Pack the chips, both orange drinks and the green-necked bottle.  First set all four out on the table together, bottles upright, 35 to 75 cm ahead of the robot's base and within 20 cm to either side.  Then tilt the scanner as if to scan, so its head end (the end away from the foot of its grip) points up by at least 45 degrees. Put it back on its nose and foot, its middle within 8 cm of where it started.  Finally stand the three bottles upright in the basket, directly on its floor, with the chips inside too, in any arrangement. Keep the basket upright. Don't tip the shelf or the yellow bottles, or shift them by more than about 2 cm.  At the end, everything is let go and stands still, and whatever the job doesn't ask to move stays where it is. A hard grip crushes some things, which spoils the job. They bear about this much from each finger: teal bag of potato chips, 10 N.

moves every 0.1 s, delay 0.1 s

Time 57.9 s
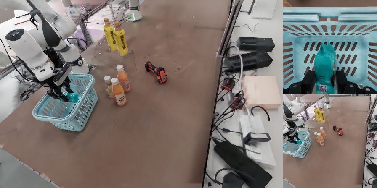C549 R386650375507600499481501402035e336519468

R499552494
R500534497
R501521497
R501513498e532501491
R498515498
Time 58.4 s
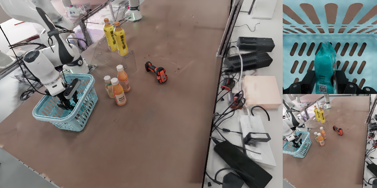C549 R386670374507600499481501402035e359518453

R499516498
R502513498
R502506498
R499501498
R499499498
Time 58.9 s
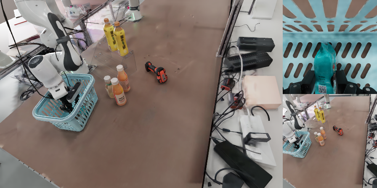C549 R386676374507600499481500402035e374519450

hold
hold
hold
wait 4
R500500500500499501529
R500500500500499500529
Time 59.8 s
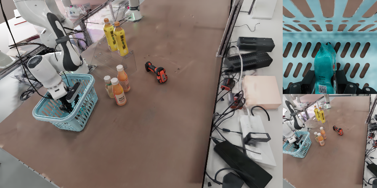C549 R386676373507600499481500402036e373519450

R500495501500500500527
R500491501500500500520
R501488502500500500513
R499489502500500500507
R499483501
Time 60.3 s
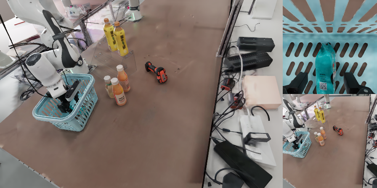C549 R386672373506600499481500402064e365518452

R501476502
R501472502
R500473502
R506460504
R510444507
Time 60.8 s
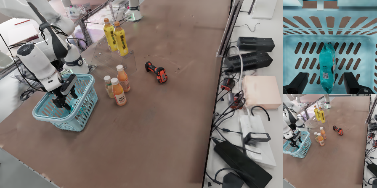C549 R387659374507600499482500402064e344518460

R516437512
R520444517501500501500
R535459523501500503500
R542466526
R549484531500501502500
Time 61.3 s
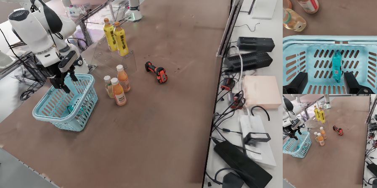C549 R399631382505600499482500402064e329521473

R550495533500501502500
R552504534500500502500
R553506532500500502500
R547506527
R543505524501500502500
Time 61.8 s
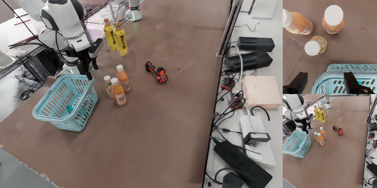C549 R426630399501600500482500402064e337519470

R526507515
R515511508
R504507501
R501502500
hold
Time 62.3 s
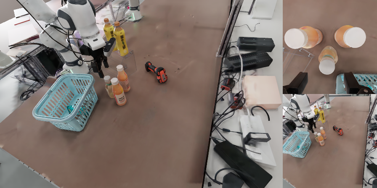C549 R437634405499600500482500402064e345517467

hold
hold
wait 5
R500509500
R500518500
R501529499
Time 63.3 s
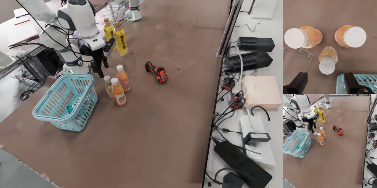C549 R436636405500600501481501402064e346517467

R502531498
R501524498499500500460
R501516499500500499460
R501506499500500499460
R501503499500500500460
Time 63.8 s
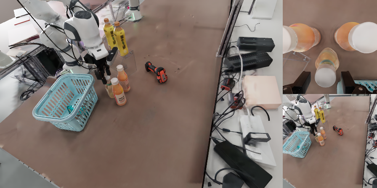C549 R436647405500600500481500402051e352516464

R501501500500500500460
R501501500500500500460
R501501499500500500461
R501501499500500500461
R501492499
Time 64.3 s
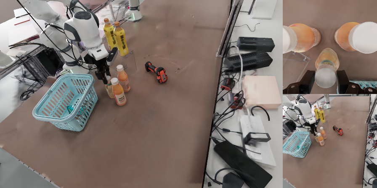C549 R436647405500600500481500402040e352516464

R501484499
R500464499
R499451499
R498441499
R498438499
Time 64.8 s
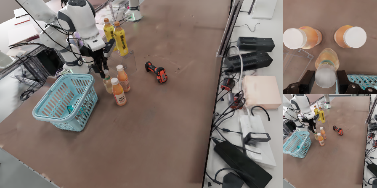C549 R436632405501600500481500402040e344517467

R497437498500499501490
R495437498
R493443498500497500490
R492449499501496500490
R492464498501497500490
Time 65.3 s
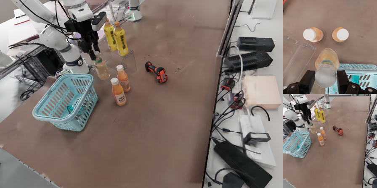C549 R434601404500600500484500401040e334520471

R493476498500497501490
R498490499
R499496500
R501498500
R501498500
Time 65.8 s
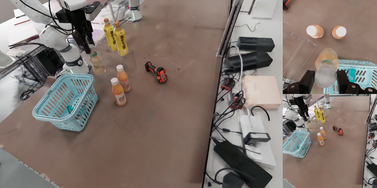C549 R431594403499600500487500401040e332520471

R501497500
R501497500
R501498500
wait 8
R493499493500504500490
R487498487500508500490
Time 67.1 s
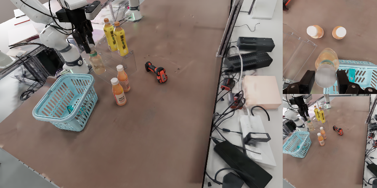C549 R431593403499600500486500401040e332520472

R474497474500515500490
R466497467500520500490
R458497459500523500490
R458496458500525500490
R458497457500525500490
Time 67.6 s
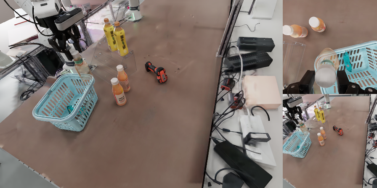C549 R414591387500600500453500412040e333520474

R458499456500525500490
R459510457500524500490
R461519458499523501490
R468536465500520501490
R472545470500517500490
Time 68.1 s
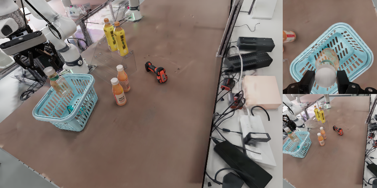C549 R392596365500600500418500442040e339518472

R480557478500513499490
R485560482499510500490
R492561489499506500490
R495559492499504500490
R498551496
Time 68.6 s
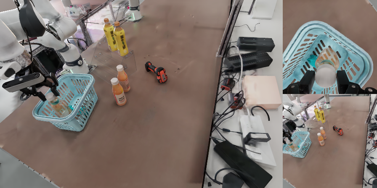C549 R382626355499600501408500460040e348517463

R500544497
R502532498
R500526499500501499490
R500516500
R501511500
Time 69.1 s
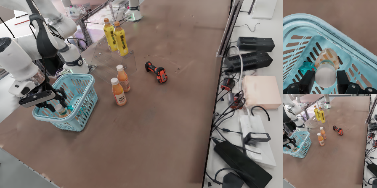C549 R382645354500600501408500462040e357517456

R501505500
R501502500
R501502500
R501502500
R501502501
R501502501
R501502501
R501502501
R500502501
R500502501
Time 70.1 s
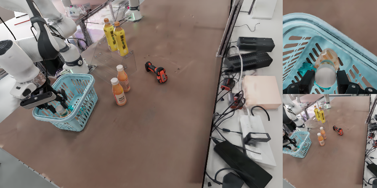C549 R382647354500600500408500462040e359517455

R500502501
R500502501
R500502501
R500502501500500500524
R500502501500500500524
R501492502500500500524
R501481501500500500519
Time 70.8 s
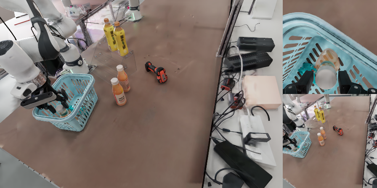C549 R382647354500600500408500462049e358517456

R512463507500500500512
R523456514500500501505
R541463522
R550474526
R557486529
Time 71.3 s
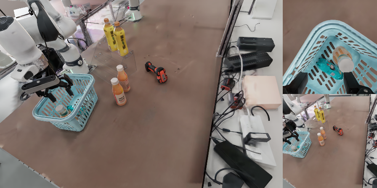C549 R396630361501600500408501461064e349516463

R557488529
R556490529
R556490528
R558490528
R558490527
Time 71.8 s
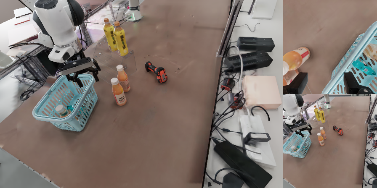C549 R428625377500600500408500461064e354516464

R552490524
R545491521
R528499513
R516506507
R503505501
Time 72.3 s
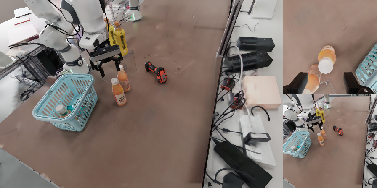C549 R452623388500600500408500461064e364516462

hold
R498496500
R498498500
R498498500
R499498500
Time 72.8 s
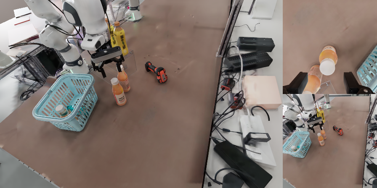C549 R452624388500600500408500461064e365516461

R499498500
R499498500
R499498500
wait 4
R499509500
R499518500
R500529499
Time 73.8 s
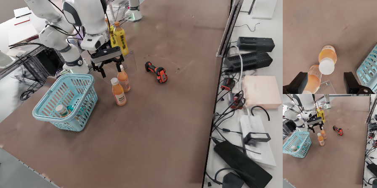C549 R452626388499600500408499462064e365516461

R501532499
R502525500501500499460
R502517500501500499460
R502506500500500499460
R501502500500500499460
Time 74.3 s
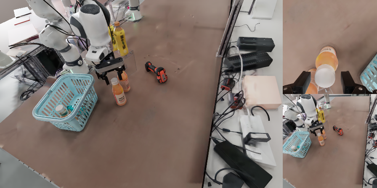C549 R452637388499600500408500462051e370517460

R500501500500500499460
R500501500500500500461
R500501500500500500462
R500501500500500500462
R500490500500500500462
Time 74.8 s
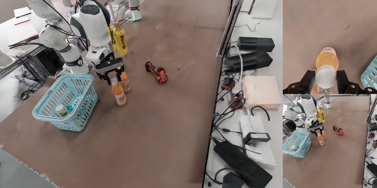C549 R452638388500600500408500462039e369517460

R500480500
R499455500
R497439500
R491430501500498500490
R487432501
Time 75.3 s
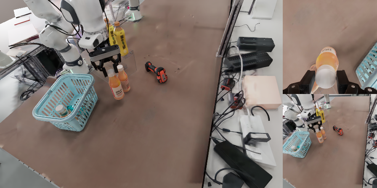C549 R451619388500600500408500461039e361516463

R479435502500497500490
R473436502500496500490
R462446504500495500490
R457456504500495500490
R465475503500496500490
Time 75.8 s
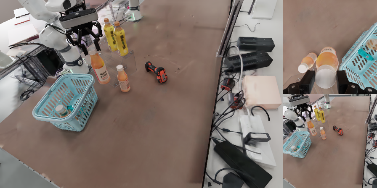C549 R436587390500600500411500455039e346517468

R475485502500496500490
R491496501
R499498500e502499504
R502498499e504499503
R502499499
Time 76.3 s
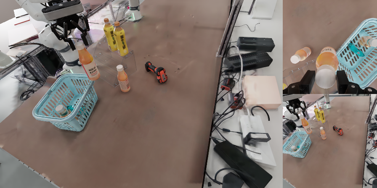C549 R427582390499600500412499452039e339518471

R502499500
R502498500
R502498500
R502498500
R502498500
R502498500
R502498500
R501498500
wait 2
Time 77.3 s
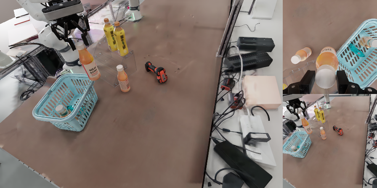C549 R427582390500600500413500452039e339518472

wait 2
R490500501
R481501502500498500490
R460504503500495500490
R447507504500493500490
R438510505500493500490
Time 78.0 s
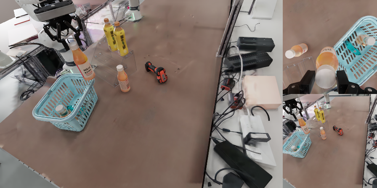C549 R416582391500600501415500447039e332521476

R438511505499492500490
R446526504499493500490
R453540503500494500490
R467556502500495500490
R476561500499497500490
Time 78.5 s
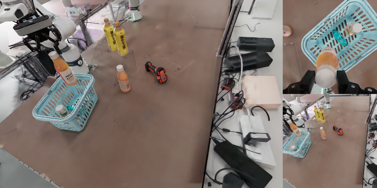C549 R387595394500600501422501437039e314531487

R486563500
R490563500499498499490e501502509
R496554499e505497503
R497547498
R499534497
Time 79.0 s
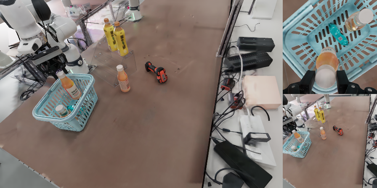C549 R380626395501600501424501435039e312534492

R501528498
R501517499
R501513499
R500505499
R500503499
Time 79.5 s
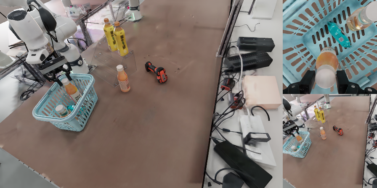C549 R380637394501600501424501435039e314532489

hold
hold
R500501500500500501525
R500501500500500501525
R502491500500500501525
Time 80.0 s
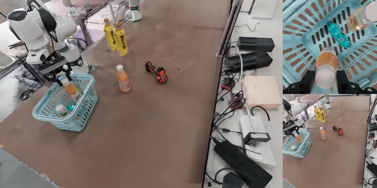C549 R380637394501600501424501435042e314532489

R503482501500500500520
R518472507500500500513
R531470512500500500506
R551480518
R560490519
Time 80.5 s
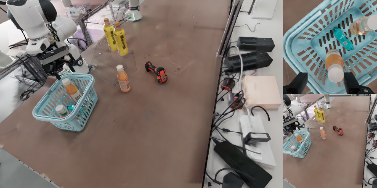C549 R390625397501600499424500435064e314532488

R565499519
R565498518
R564498518
R564498519
R564499518
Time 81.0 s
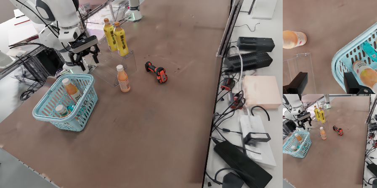C549 R424622407501600499424500434064e327523474

R564499518
R557499516
R552500515
R533505509
R519511505
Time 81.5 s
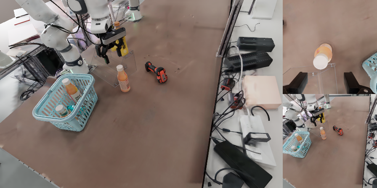C549 R454621415500600499425500434064e349516466

R504509501
R501504501
R499501502
R499502502
R499502502
R499502501
R499502501
R499502501
R499502501
R499502501
R499502501
hold
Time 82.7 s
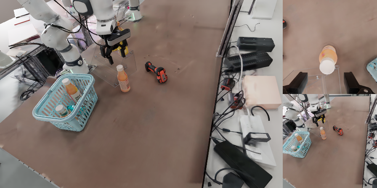C549 R457624416500600500424500435064e354516466

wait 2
R500509500
R500518500
R500528499
R501530499
R501524499501500500460
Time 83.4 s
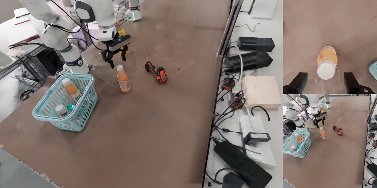C549 R456632416500600500424500435064e357516465

R501516500501500500460
R501506500500499500460
R500501500500499499460
R500500500500500500460
R499499500500500500460
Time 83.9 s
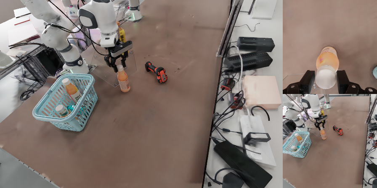C549 R457638416500600501424500435039e360516464

R499500500500500500462
R499500500500500500462
R499489500500500500462
R499478500
R498454499
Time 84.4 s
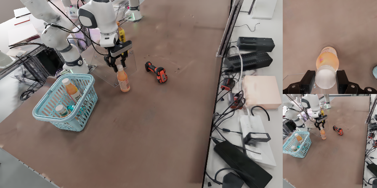C549 R457636416500600501424501435038e359516464

R497439498
R484433493
R474435488
R462442483
R458445482
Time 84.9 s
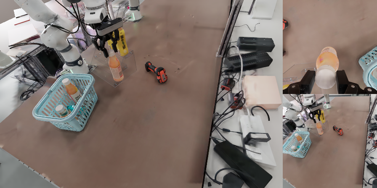C549 R449606413500600501424501435038e344517468

R454451480
R452452479
R453456479
R455458480
R467471485
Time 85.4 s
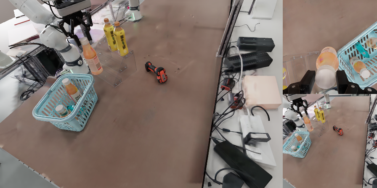C549 R425582402501600501424501435038e329521472

R477481490
R491493496
R497496498e502499505
R499497500e502499505
R500497500
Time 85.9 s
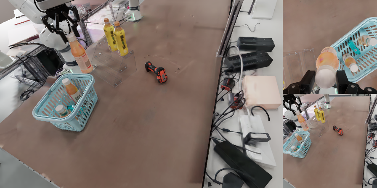C549 R417576399500600501424501435038e327523473

R500497500
R500497499
R500497499
R500497499
R500497499
R500497499
R500498500
hold
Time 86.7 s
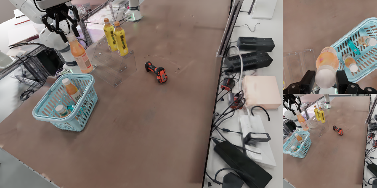C549 R417576399500600501424501435038e327522474

hold
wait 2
R490501496
R481502492
R468508486
R463513485
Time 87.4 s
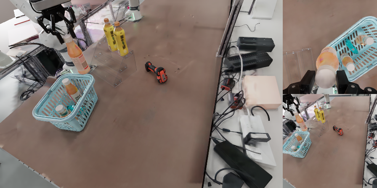C549 R412576396500600501424501435038e325523475

R469534487
R478551490
R489567494
R493569496
R498566498
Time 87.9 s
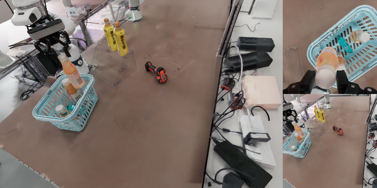C549 R399599391500600502424501435038e319527478

R500566499
R501558498e511493497
R501550498e515491495
R501536498
R501529499
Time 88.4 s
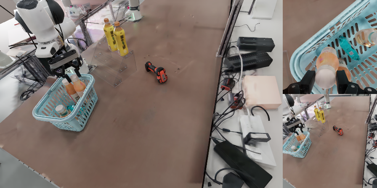C549 R398630391500600501424501435038e322525477

R501519500
R502513500
R502505500
R501501500
hold
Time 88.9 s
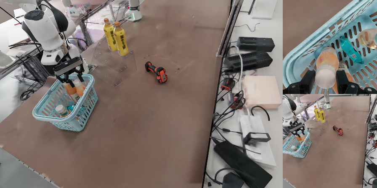C549 R398637391500600501424501435038e325523475

hold
R501500501499499500526
R501500501499499500526
R501492501500500500526
R501486501500500500520
